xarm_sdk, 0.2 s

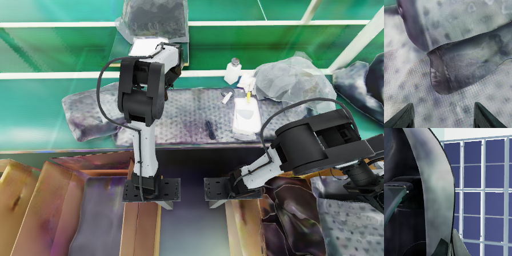R -95 -537 160, -88 -43 -20, -21 -3 98, 2. L 343 174 101, -10 62 -78, 99 16 0, 51. Camera -113 12 701, 47 -2 -88, -2 -100 1
right.set_servo_cartesian([-94.7, -537.1, 159.8, 101.5, -3.5, -64.5])
right.set_gripper_position(17)
left.set_servo_cartesian([343.0, 174.1, 101.5, 179.9, -38.6, 99.5])
left.set_gripper_position(439)

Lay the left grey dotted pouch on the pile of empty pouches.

right.set_servo_cartesian([-94.7, -536.9, 156.7, 101.6, -3.3, -64.5])
right.set_gripper_position(0)
left.set_servo_cartesian([341.1, 175.4, 99.0, 180.3, -38.8, 99.3])
left.set_gripper_position(434)
